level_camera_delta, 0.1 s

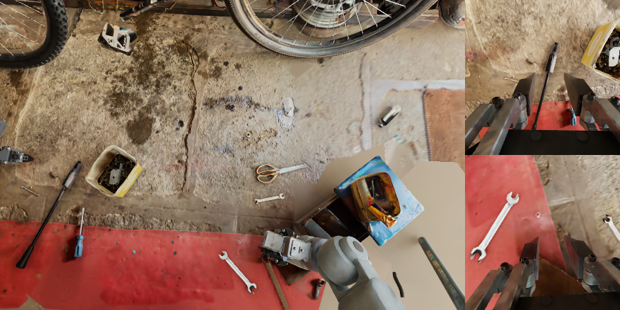R 106 942 -14, -45 89 12, 27 1 96, 32. L -521 804 196, 7 99 14, 99 -5 -15, 36. Camera 1028, 2 97 25, 100 -2 0

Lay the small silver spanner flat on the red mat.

R514492535499490493499 L500500500500500500499
